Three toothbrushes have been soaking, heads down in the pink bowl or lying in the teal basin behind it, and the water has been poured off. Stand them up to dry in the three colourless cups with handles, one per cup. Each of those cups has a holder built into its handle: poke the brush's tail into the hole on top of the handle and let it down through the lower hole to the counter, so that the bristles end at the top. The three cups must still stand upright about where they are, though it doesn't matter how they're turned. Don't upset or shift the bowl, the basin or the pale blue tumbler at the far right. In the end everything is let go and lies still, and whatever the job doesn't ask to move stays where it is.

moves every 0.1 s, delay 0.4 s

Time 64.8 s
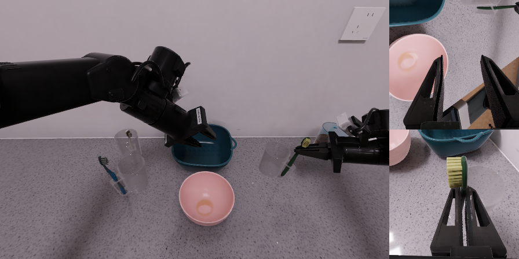C539 R573585335415535539542499591005 L509569327565572523576435489041

R498508500
R498505500
R499503500
hold
hold
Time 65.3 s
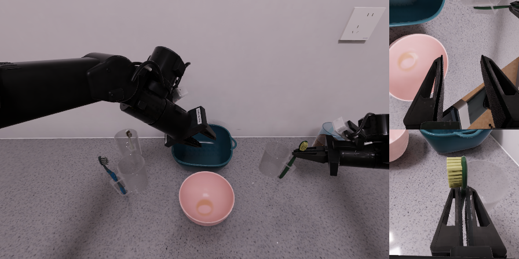C539 R573589335415535539542499591005 L509569327565572523576435489041

hold
hold
R499500500500499500538
R499500500500499500538
R499500500500500500529
R499500500500500500509
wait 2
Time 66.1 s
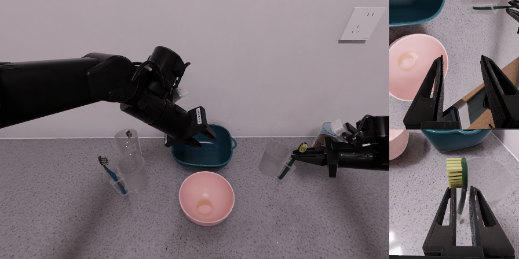C539 R573590335415535539541500591033 L509569327565572523576435489041

hold
R506497497
R512495495
R519492493
R523490494
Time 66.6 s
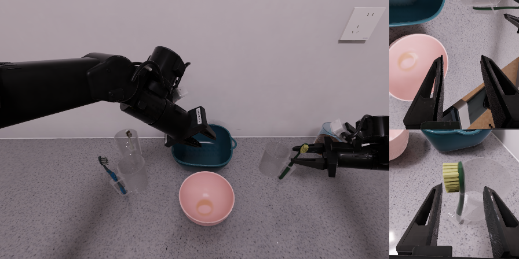C539 R572590335415535539541500591041 L509569327565572523576435489041

R520491495
R516493496
R513494496
R512494497
R511495498
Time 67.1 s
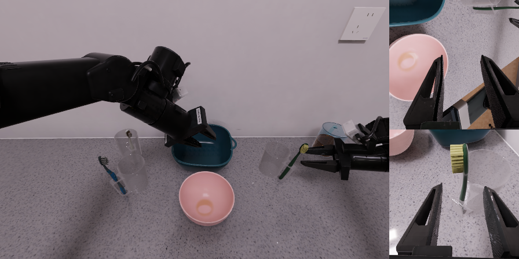C539 R579588331414535538540501591041 L509569327565572523576435489041

R509496498
R509497498
R509497498
R509497498
R506498499
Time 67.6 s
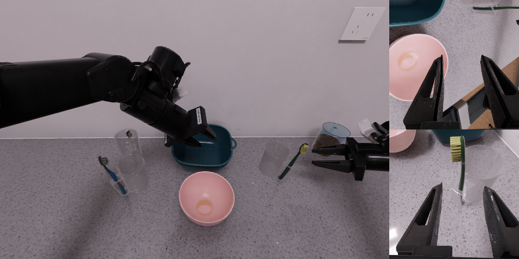C539 R583586329414535538541501591041 L509569327565572523576435489041

R504499500
R503500501
R503500501
R502500501
R502500500
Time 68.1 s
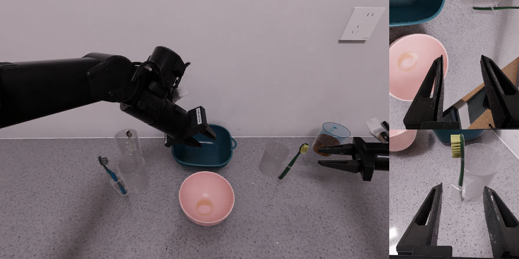C539 R585584328415535538541500591041 L509569327565572523576435489041

hold
hold
hold
hold
hold
hold
